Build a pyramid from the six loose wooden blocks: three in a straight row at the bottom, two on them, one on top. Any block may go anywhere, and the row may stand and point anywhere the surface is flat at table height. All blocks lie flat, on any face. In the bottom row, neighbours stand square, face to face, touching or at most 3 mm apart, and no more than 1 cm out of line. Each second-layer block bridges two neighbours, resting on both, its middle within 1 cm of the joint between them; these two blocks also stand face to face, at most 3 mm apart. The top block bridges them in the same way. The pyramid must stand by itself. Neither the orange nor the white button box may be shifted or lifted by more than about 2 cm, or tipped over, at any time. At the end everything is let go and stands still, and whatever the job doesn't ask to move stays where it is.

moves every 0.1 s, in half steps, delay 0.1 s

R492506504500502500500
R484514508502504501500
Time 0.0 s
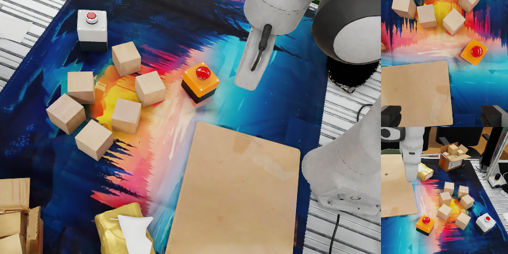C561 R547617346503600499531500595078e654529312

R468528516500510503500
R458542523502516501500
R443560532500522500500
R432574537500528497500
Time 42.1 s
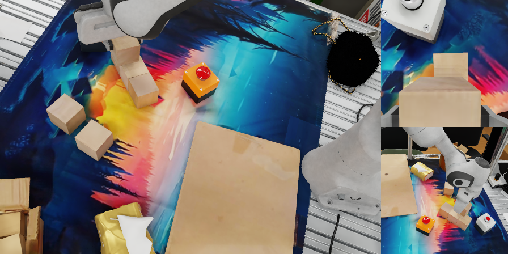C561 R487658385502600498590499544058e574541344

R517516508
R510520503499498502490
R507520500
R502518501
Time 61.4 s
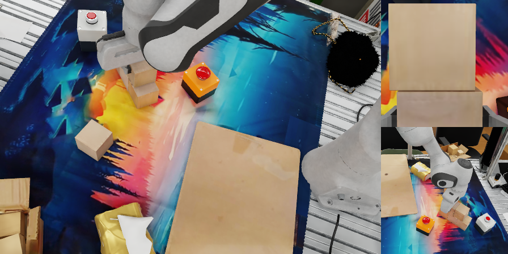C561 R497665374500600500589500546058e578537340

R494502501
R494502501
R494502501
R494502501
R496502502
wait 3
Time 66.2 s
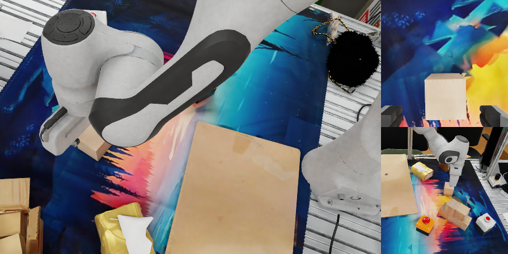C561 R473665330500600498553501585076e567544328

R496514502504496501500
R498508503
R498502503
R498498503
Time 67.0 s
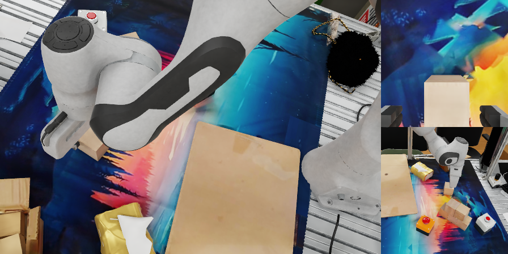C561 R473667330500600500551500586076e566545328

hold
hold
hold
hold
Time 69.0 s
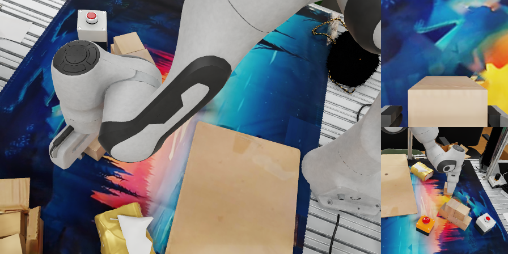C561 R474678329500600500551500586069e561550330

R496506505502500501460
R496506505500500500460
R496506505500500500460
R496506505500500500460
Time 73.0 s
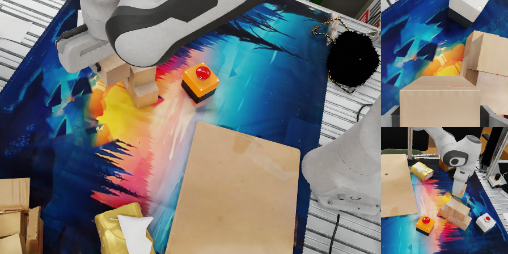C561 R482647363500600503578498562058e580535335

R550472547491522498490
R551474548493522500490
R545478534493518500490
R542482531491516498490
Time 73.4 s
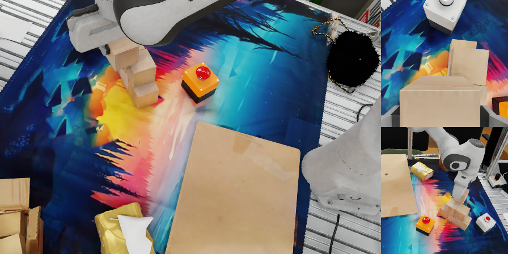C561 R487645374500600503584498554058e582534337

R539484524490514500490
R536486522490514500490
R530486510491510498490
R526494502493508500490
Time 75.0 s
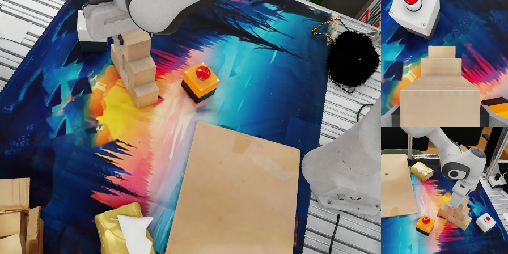C561 R492649381502600502588497547058e582535339

R504502491495502504490
R504502491495502504490
R504502491493502502490
R504502491493502502490
R506500492495502504490
R505500494
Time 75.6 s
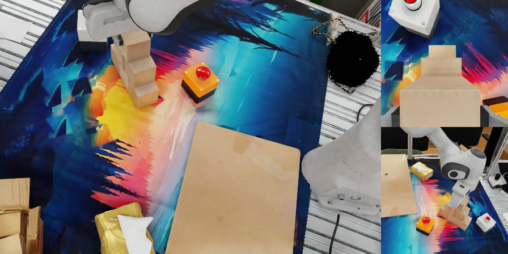C561 R492649381502600501589498546058e582535339

R505500494
R505500494
R505498494
R505498494
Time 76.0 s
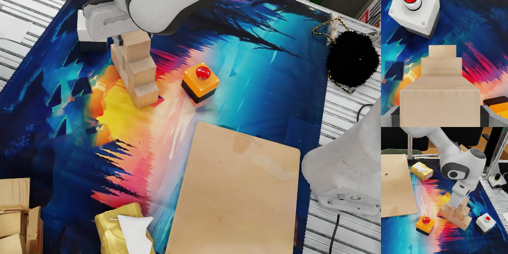C561 R492649381501600500589499546058e582535339

R506498495
R506498495
R506498495
R506498495
R506498495497498500521
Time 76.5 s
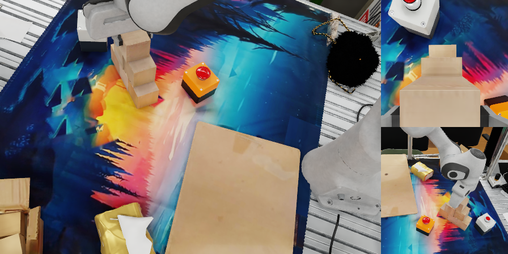C561 R492649381501600500589499545058e582535339

R506498495497496500521
R506498495498496499520
R505498494
R504496495
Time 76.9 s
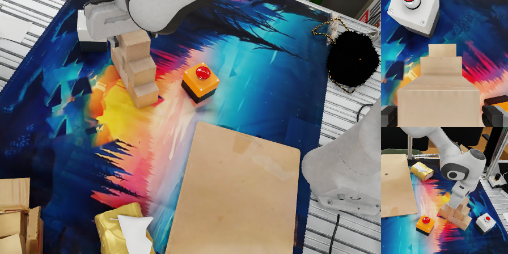C561 R492649381501600499589500545076e582535339

R504496495
R504496495
R502496497
R502484497
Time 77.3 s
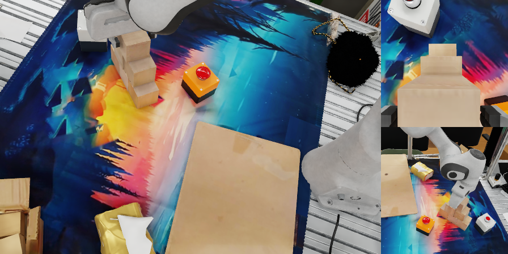C561 R492649381501600499589499546076e582535339

R501470498
R505446496
R510424493
R519406474500500500500
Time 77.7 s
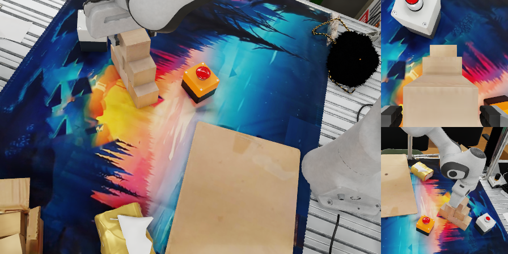C561 R492646381500600499589500546076e584533338

R526398459
R531408448
R538422443
R536444452
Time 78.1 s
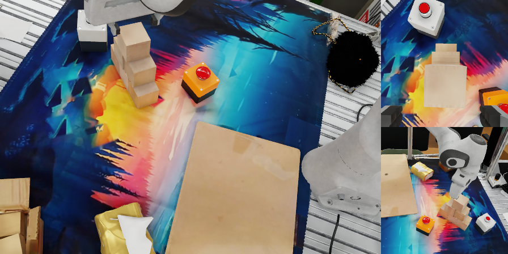C561 R493634376499600499588502548076e591529335

R532462461502504497500
R522478477504504495500
R517488488504504495500
R512492494504506495500
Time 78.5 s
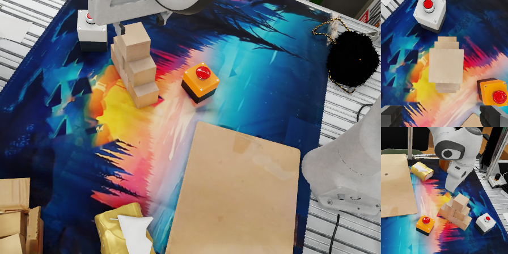C561 R496629371498600499588502548076e597527332

R511494498504506495500
R510492497504504495500
R510492497504504495500
R510492497504504495500
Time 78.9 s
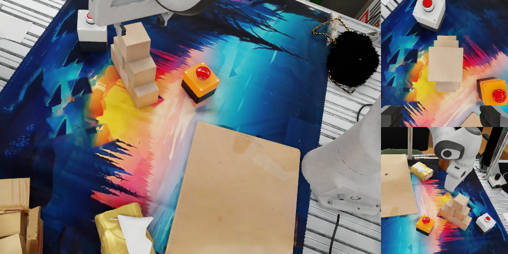C561 R496629371498600499588502548076e597527332

R510492497504504495500
R510492497504504495500
R510492497504504495500
R508492499505504496500
R507492500
R506494502
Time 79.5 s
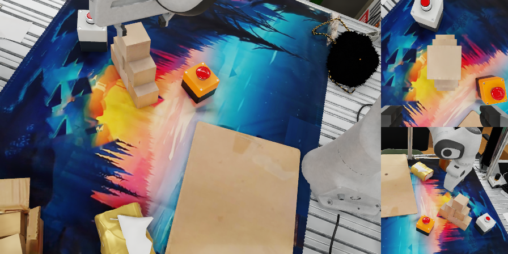C561 R497628370499600499589501546076e597526332

R505498504
R505498504
R503500502
R502500504
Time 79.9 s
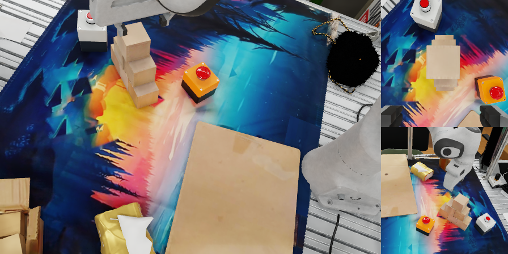C561 R497628370500600500589500546076e598526331

R502500504
R502500504
R502500504
R502500504
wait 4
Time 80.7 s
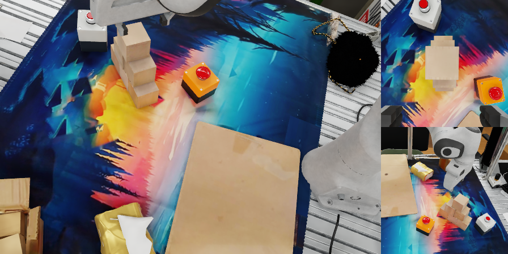C561 R498628371500600501589500546076e598526331

hold
hold
hold
hold
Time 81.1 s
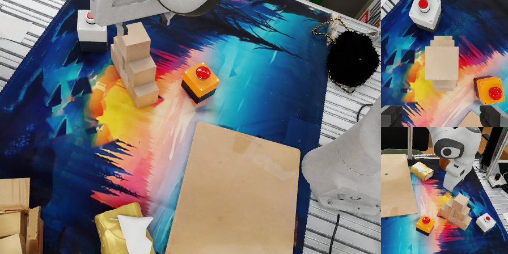C561 R498628371500600501589500546076e598526331

hold
hold
hold
hold
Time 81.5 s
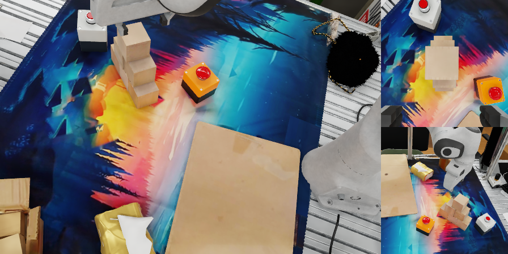C561 R498628371500600501589500546076e598526331

hold
hold
hold
hold
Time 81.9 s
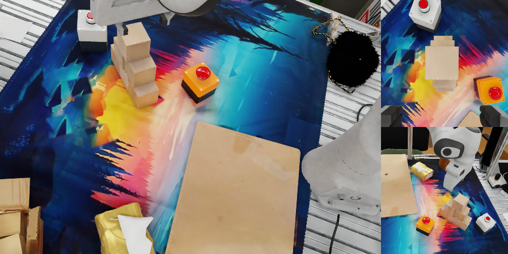C561 R498628371500600501589500546076e598526331

done
